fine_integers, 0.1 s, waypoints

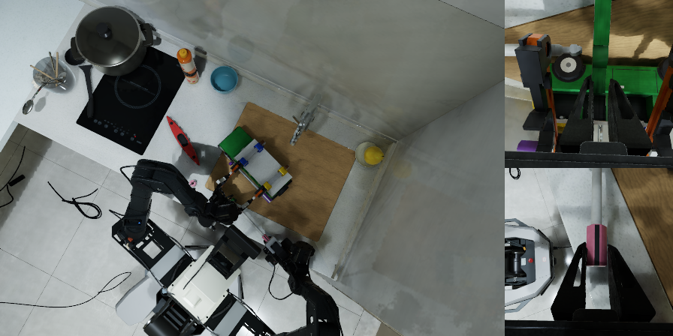R 242 -79 70, 8 73 -68, 99 -12 -1, 18. L 271 120 91, 58 -7 -81, 10 99 -1, 12. Camera 237 8 1458, 12 10 -99, 65 -76 1
24178,-7893,6989,-18464,-16302,-7988,1778,27130,12001,9108,1254,25205,-552,1171

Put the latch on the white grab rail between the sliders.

24137,-7914,6968,-18445,-16288,-7969,0,27021,11816,8994,1345,25268,-484,0
